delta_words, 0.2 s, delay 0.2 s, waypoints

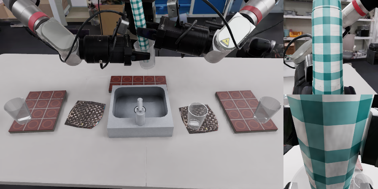R 11 332 553, 99 9 12, 12 -1 -99, 66. L 1 256 552, -97 -15 20, 21 -3 98, 32. Camera 600, 0 69 72, 100 0 0

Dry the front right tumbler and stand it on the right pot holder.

R left 4 up 23 near 1 tipnear 2 ccw 7 close 41 L right 0 close 32
